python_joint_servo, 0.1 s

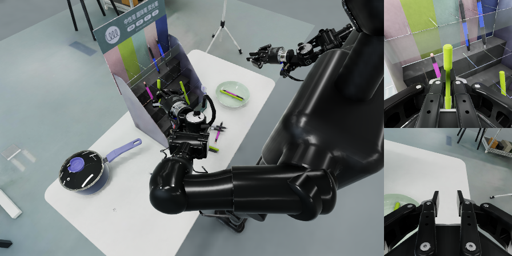R joints -19 -80 60 118 69 10 33, 358 -426 207, 87 -9 -49, 5 -96 27, 30. L joints -71 29 1 -98 -84 -5 -44, 522 71 285, 89 -37 -28, -42 -90 -13, 8. Camera 103 451 860, 32 -45 -84, -82 -58 0
right.servo_j([-0.337, -1.389, 1.054, 2.068, 1.203, 0.179, 0.569])
right.gripper.move(0.030)
left.servo_j([-1.240, 0.513, 0.018, -1.704, -1.473, -0.094, -0.767])
left.gripper.move(0.008)

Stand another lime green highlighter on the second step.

left.servo_j([-0.739, 0.314, -0.558, -1.658, -1.065, 0.182, -0.773])
left.gripper.move(0.000)
